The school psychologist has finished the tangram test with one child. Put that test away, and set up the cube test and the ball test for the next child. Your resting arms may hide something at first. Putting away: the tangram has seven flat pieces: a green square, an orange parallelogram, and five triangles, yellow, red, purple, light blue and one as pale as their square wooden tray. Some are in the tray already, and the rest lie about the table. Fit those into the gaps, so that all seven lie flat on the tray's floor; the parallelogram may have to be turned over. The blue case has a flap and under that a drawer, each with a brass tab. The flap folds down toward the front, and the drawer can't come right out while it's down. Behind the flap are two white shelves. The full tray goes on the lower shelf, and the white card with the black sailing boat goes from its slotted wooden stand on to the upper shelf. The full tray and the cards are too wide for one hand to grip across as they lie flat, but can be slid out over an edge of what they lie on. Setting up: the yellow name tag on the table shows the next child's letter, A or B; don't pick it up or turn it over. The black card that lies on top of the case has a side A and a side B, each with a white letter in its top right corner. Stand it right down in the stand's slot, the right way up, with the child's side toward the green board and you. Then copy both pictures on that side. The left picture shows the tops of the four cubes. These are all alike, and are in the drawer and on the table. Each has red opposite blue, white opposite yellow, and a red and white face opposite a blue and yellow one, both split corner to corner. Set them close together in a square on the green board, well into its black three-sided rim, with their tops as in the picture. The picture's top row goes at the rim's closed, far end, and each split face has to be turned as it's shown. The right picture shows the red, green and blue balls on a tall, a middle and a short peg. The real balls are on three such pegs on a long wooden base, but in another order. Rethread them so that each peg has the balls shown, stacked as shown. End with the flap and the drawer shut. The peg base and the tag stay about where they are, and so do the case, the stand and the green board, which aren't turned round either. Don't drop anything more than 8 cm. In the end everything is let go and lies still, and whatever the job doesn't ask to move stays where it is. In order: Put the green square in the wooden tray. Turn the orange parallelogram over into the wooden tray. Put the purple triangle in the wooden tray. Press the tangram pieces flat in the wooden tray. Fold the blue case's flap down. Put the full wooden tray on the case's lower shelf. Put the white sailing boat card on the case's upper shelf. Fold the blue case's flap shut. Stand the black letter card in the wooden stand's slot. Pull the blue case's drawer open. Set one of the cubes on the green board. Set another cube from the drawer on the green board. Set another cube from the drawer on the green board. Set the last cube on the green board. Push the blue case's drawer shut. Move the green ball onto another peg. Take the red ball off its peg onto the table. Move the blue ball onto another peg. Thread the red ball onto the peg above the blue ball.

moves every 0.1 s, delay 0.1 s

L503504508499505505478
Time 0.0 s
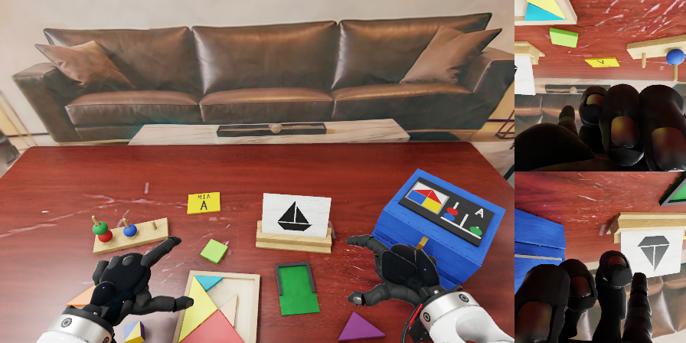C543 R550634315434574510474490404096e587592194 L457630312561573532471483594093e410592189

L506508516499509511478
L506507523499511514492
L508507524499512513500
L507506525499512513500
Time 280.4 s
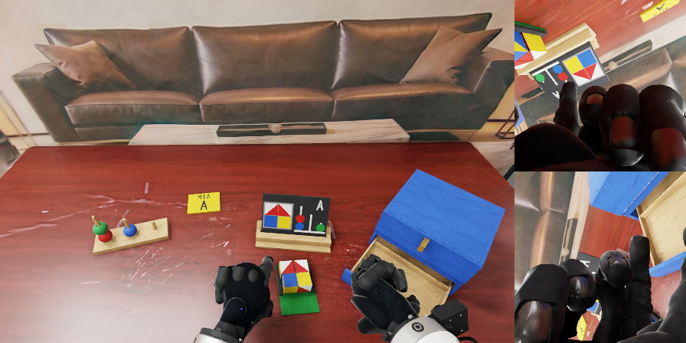C543 R563623307576551539548496412030e616560220 L499635314535580548498449586057e431602199

R486532494492502500500 L464491493496498500500
R491522496494501500500 L476494494
R493518497495501499500 L481496495498500500500
R493518497496501499500 L482497495497500500500
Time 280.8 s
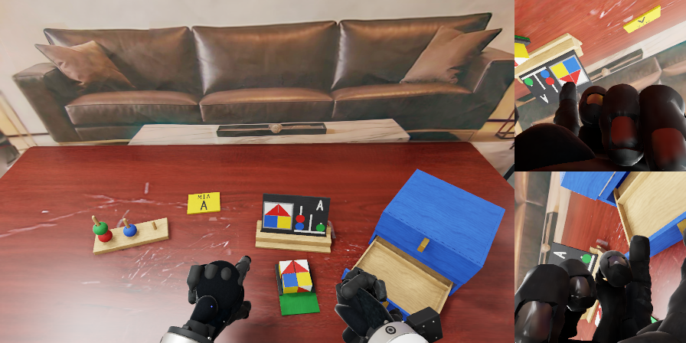C543 R559633305577554533546488412030e612567223 L489632312535582545496453588057e424599195

R493516497496501500500 L482496496497499500500
R495513498496501500500 L485497496
R496511498497501500500e493510499 L488497496
R497509499e494509498 L490499497498500501500
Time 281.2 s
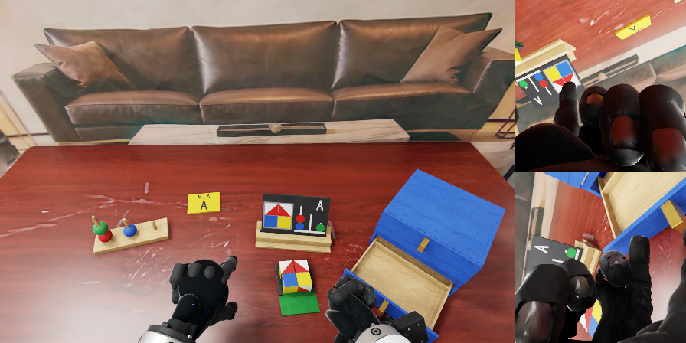C543 R557639304578555529545483412030e609571224 L483631311536583543495456590057e420598193

R497508498498501500500 L492499497
R497507499 L493498498
R497506499498501500500 L493499497499500500500
R498507499 L493499497
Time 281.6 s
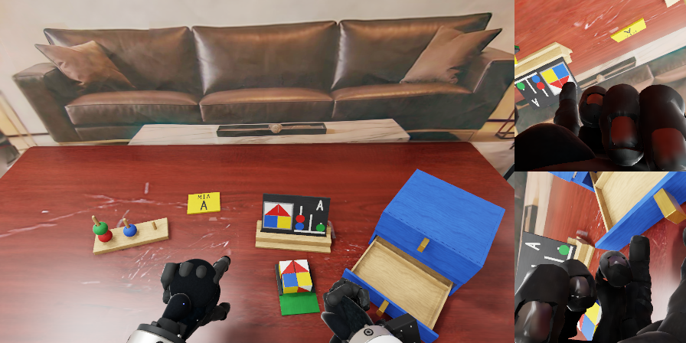C543 R555642303578556527544481412030e608574224 L480630310535584541495457590057e418597192

R498505499 L495499498
R499503499 L497500498
L499501498
hold
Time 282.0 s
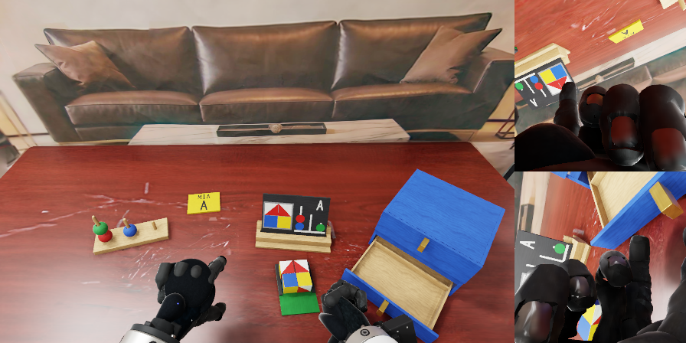C543 R555643303578556526544480412030e607574224 L478629310535584541495458591057e416596192

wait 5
R505503502
R509506503
R511507504
R507504502
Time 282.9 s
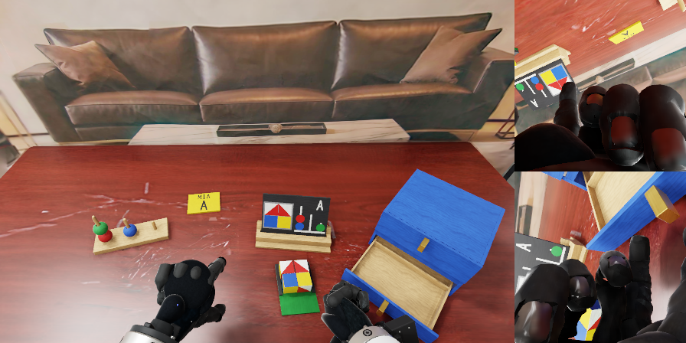C543 R557645304578556526544480412030e607574224 L478630310535584541496458591057e416596191

R506503502
R505503502
R507503502
R506503502
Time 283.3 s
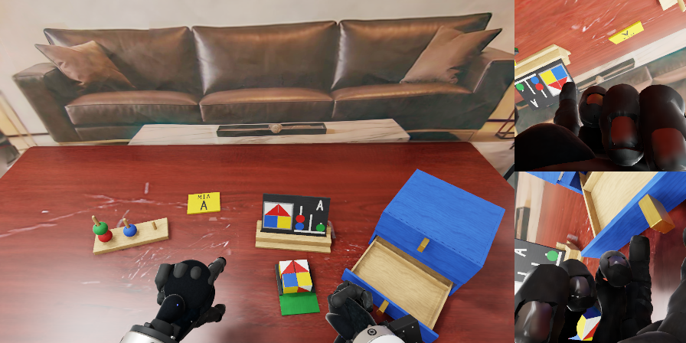C543 R559647304578556526544480412030e607574224 L478630310535584541496458591057e416596191

R507504503
R506503503
R504501502
hold
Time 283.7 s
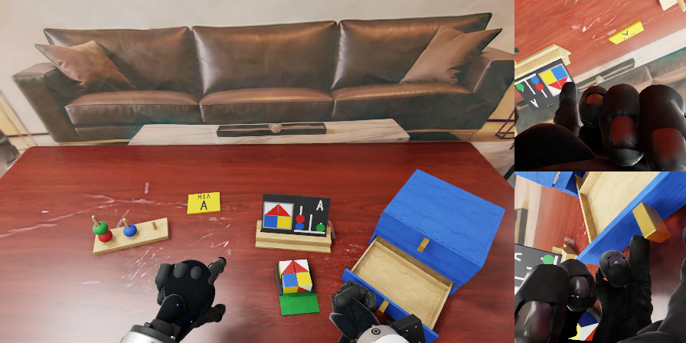C543 R561648305578556526544480412030e608573224 L478630310535584541496458591057e416596191

hold
hold
R501499501500500500470
R500499500500500500470
R500500500500500500494
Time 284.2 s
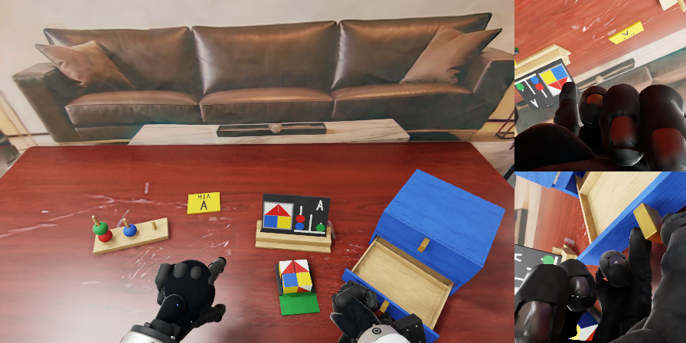C543 R561648305578556526544480412009e608573224 L478630310535584541496458591057e416596191

R500499500500500499494
R500499500500500499494
R510499510
R519499520
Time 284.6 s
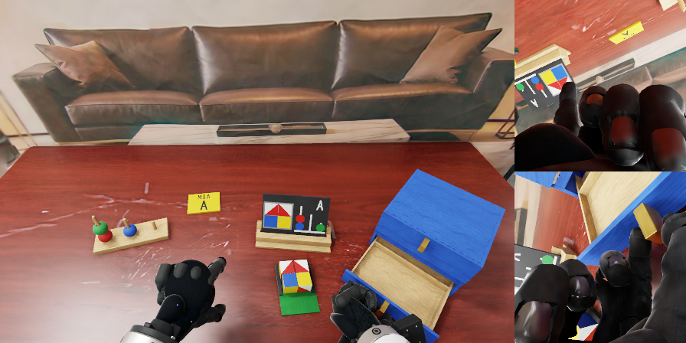C543 R561648306579556526544479413010e608573224 L478630310535584541496458591057e416596191

R524499526
R524499526
R524499526
R523499524
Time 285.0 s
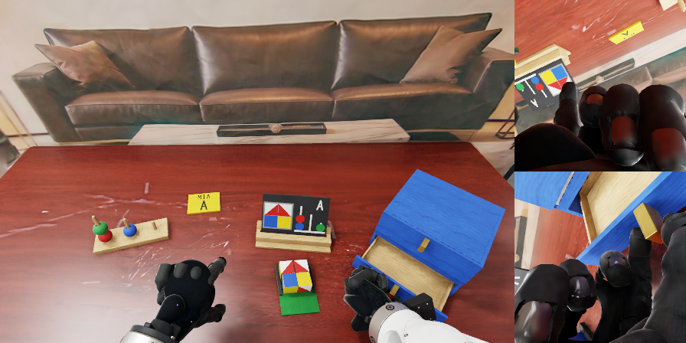C543 R570648315579556526544479413010e609571226 L478630310535584541496458591057e416596191

R514499515
R512499513
R514499515
R514499515
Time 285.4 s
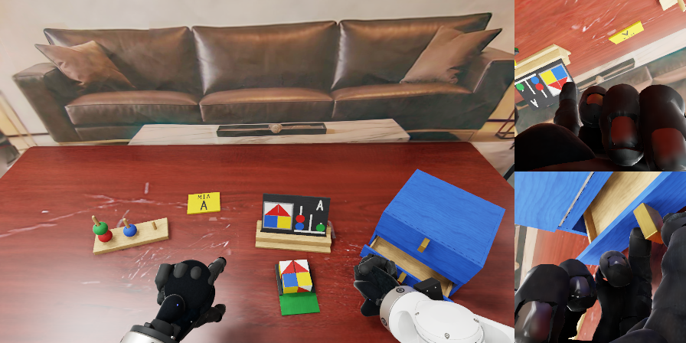C543 R576648321579556526544479413010e609570227 L478630310535584541496458591057e416596191

R510499511
R508499509
R508499508
R507499508
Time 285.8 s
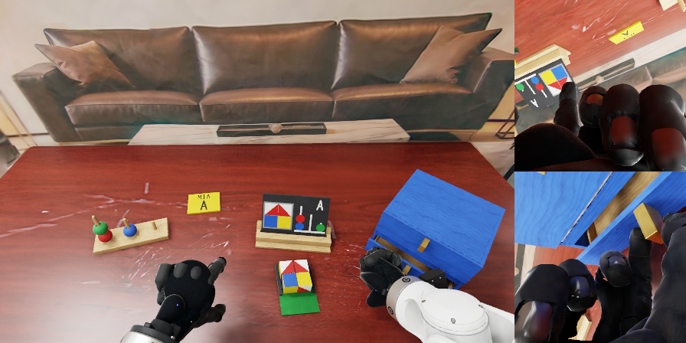C543 R580648325579556526544479413010e609569229 L478630310535584541496458591057e416596191

R506499507
R506499506
R506499506
R506499507
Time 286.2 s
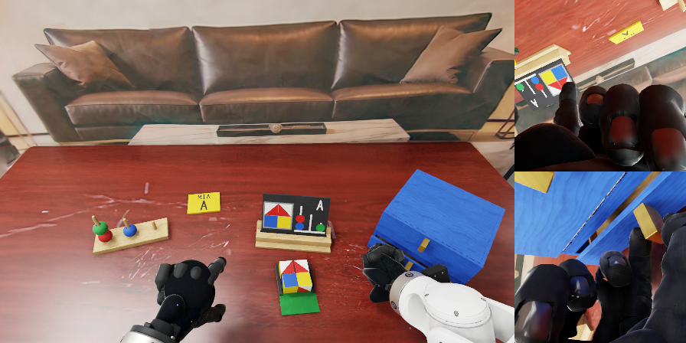C543 R582648327579556526544479413010e609569229 L478630310535584541496458591057e416596191

R504499505
R502499503
R502499502
R502499502
R502499502
R502499502
R502499502
R502499502
R502499502500500500522
R502499502500500500522
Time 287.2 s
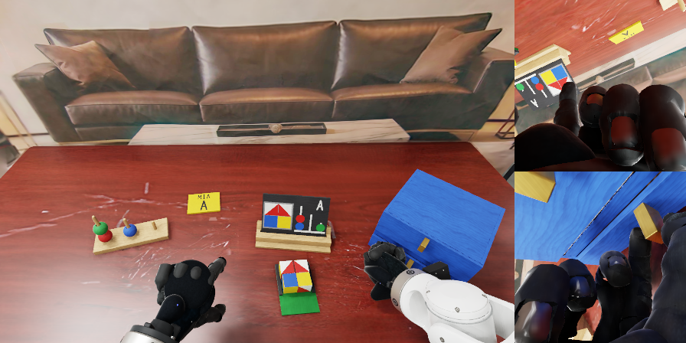C543 R582648328579556526544479413011e609569230 L478630310535584541496458591057e416596191

R502499502500500500513
hold
hold
hold
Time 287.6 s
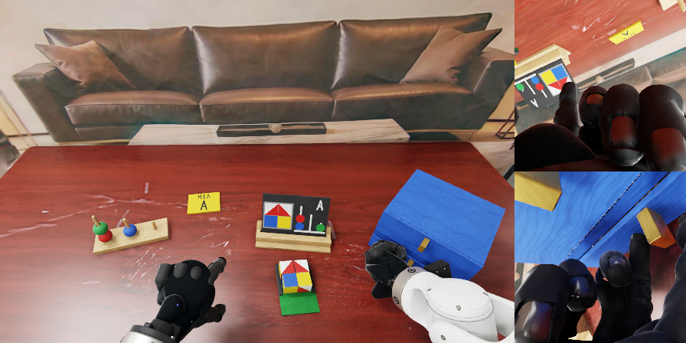C543 R583648329579556526544479413024e609569230 L478630310535584541496458591057e416596191

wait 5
L496485502500499499484
L493471504500497498484
L491462506501497498494
L495477503
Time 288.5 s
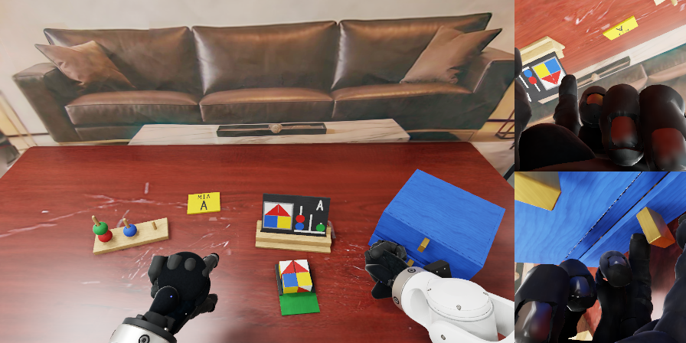C543 R583648329579556526544479413024e609569230 L476623311535584541493459591043e415596191

L486484507501495496500
L476486512501491494500
L477487512501491495500
L477492512501491494500
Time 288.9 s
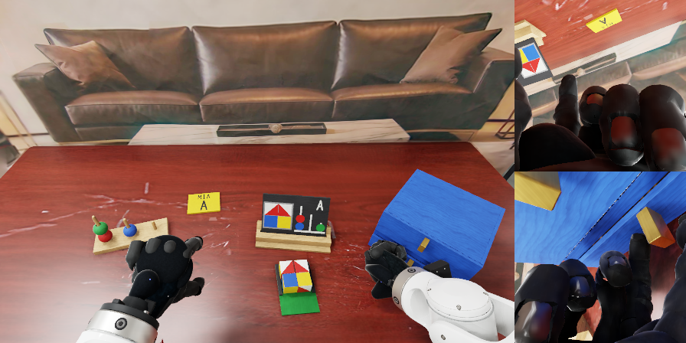C543 R583648329579556526544479413024e609569230 L469615314536581546482458589043e416596191

L472494515502489493500
L470497515501489494500
L471499515501489493500
L468499517502488492500
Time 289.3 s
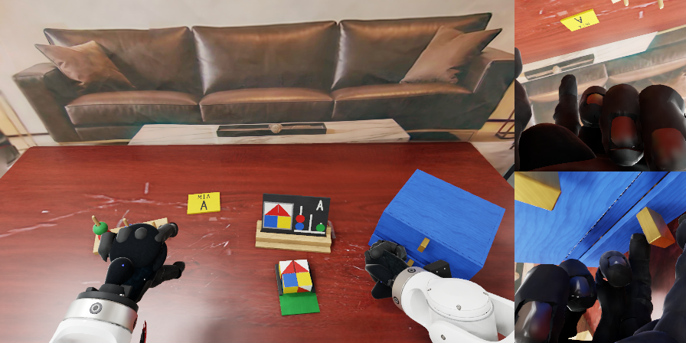C543 R583648329579556526544479413024e609569230 L459613319537577552467459585043e418597190

L471500515501489493500
L471500515501489494500
L469500517502488493500
L471500516502489493500
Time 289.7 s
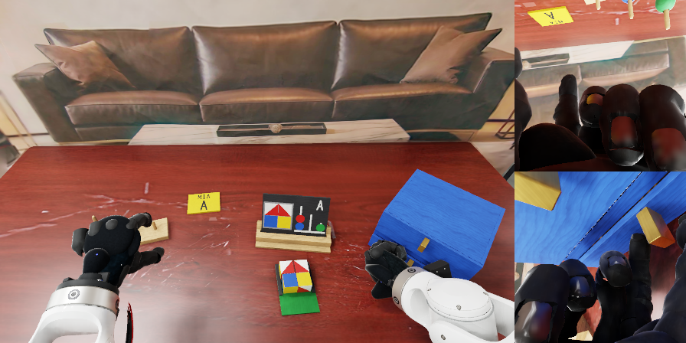C543 R583648329579556526544479413025e609569230 L447613325536572559450461577043e422598192

R492490493 L472501516501489493500
R483480485 L469500517502489492500
R479478484 L471500516502489493500
R488479479500500502500 L472501515501489494500
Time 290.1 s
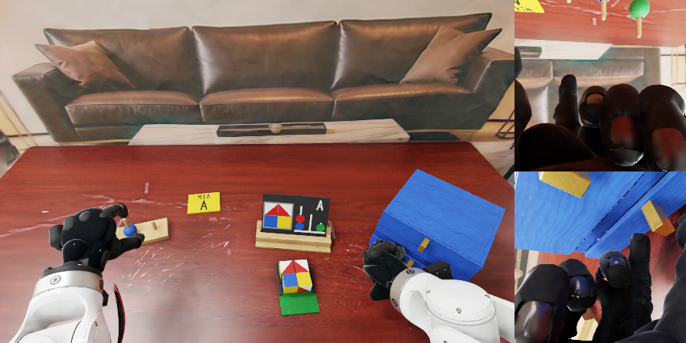C543 R579643325579556526544479413025e611567228 L435613331533567566435465568043e427600196

R498478473 L473501516501490493500
R502477471500501501500 L471501516502489493500
R500486482 L482501511502493496500
R503485483501501504500 L483503511501493495500
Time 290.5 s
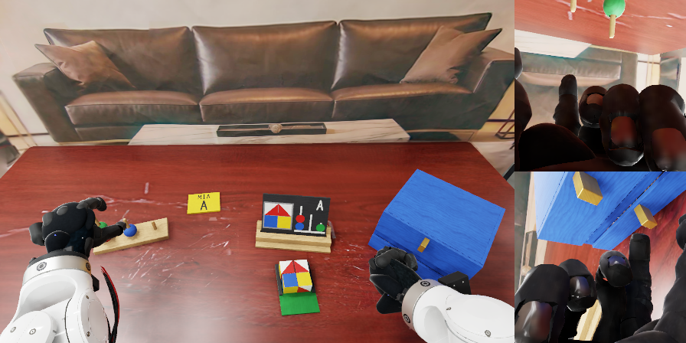C543 R578635316578557525543479412025e616560223 L425614336529563572424470557043e431602201

R509481476500503507500 L476505513501491493500
R512477472500503507500 L471504516502489493500
R506485483500502504500 L483502511501493496500
R509488485500502506500 L484508511501493495500
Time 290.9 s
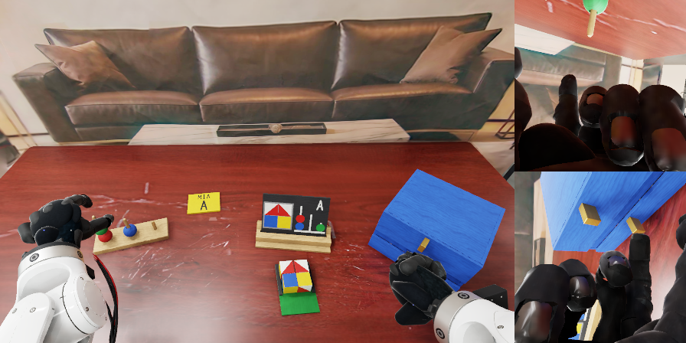C543 R582628307574564522541483411025e621549217 L416616341525560576415475547043e434603207

R514485482500504509500 L478515512501491494500
R517485483500504507500 L478516511501491494500
R507498498500502504500 L487516508501495496500
R502508510 L494518505
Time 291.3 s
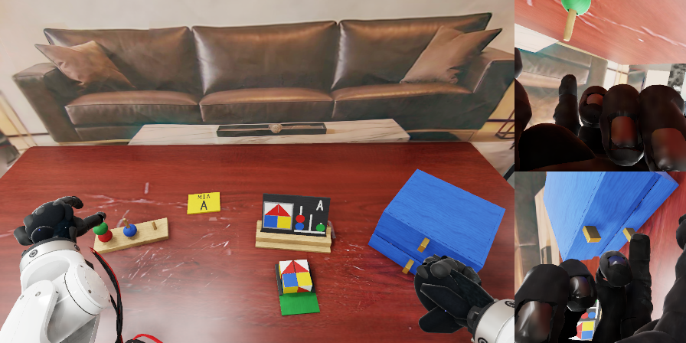C543 R586623302568571519539487409025e623539213 L408621345521557579409481538043e437603212

R500510513 L496518503
R501507512 L497514502500499499500
R501506510 L497511502
R501504508 L499509502500499499500
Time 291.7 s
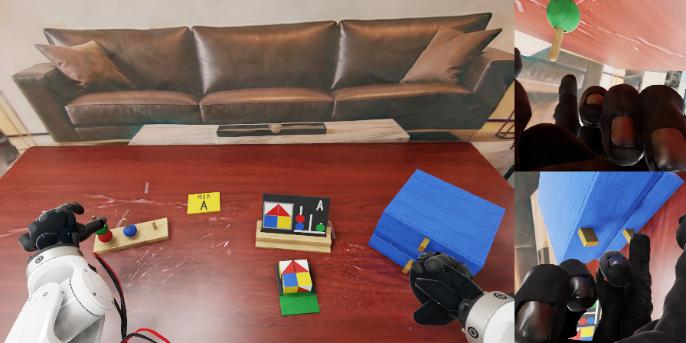C543 R587627306567572518538487409025e623543214 L406627346520557580409481536043e439603214

R500503507 L499508502
R500503507 L499507502
R500503507 L499507502500499499500
R500503507 L498507502
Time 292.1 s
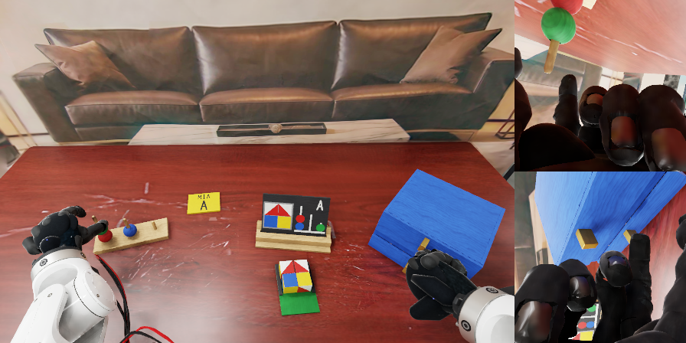C543 R587629308567572518538487409025e622546215 L406630346519557580408482535043e439603215

R500502505 L499505501
R500501503 L500502501
hold
hold
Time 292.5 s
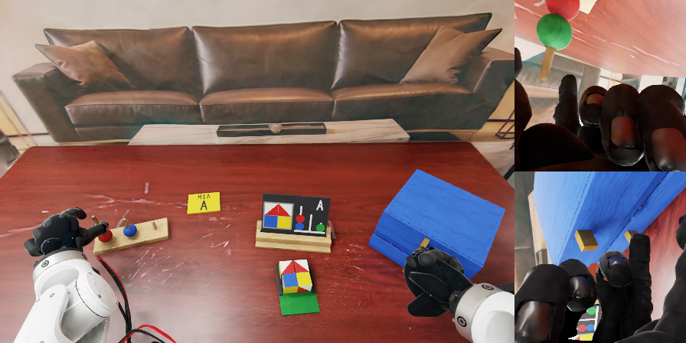C543 R587630309567572518538487409025e622548216 L405632346519557580408482535043e440603216

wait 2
L500507502
L500512503
L500513503
L500507503
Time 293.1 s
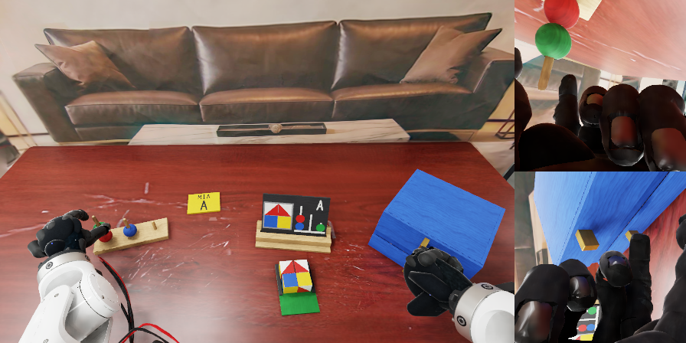C543 R587630310567572518538487409025e621548216 L405635347519557580408482535043e440603217

L500506502
L500506502
L500508502
L500507502
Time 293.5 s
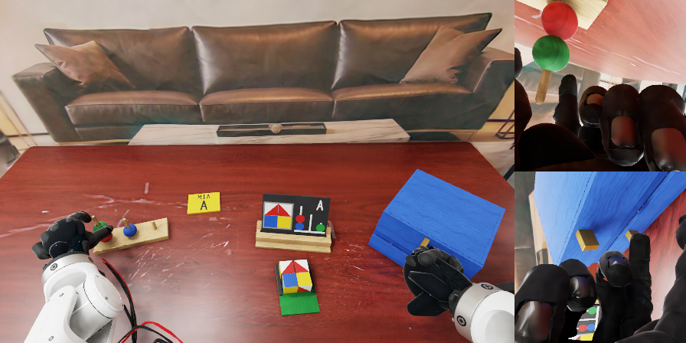C543 R587630310567572518538487409025e621548216 L405637348519557580408482535043e441602219

L500507502
L501506502
L500503501
hold
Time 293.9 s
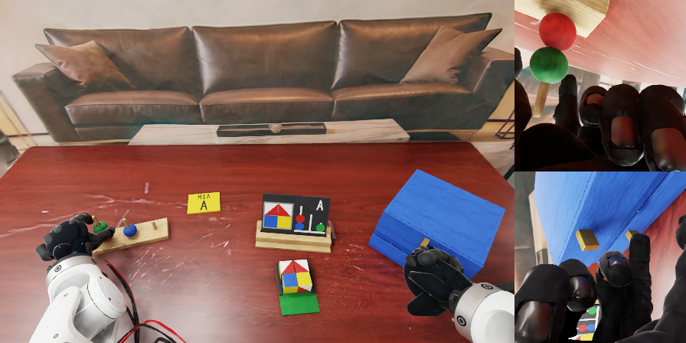C543 R587630310567572518538487409025e621548216 L405640349519557580408482535043e441602220

hold
hold
hold
L500500501500500499467
L500500501500500499467
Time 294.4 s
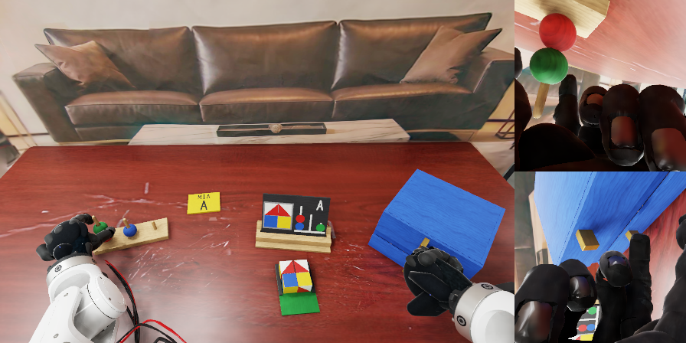C543 R587630310567572518538487409025e621548216 L405640349519557580408482535035e441602220

L500500500500500500486
L500501500500500500486
L500501500500500500486
hold
hold
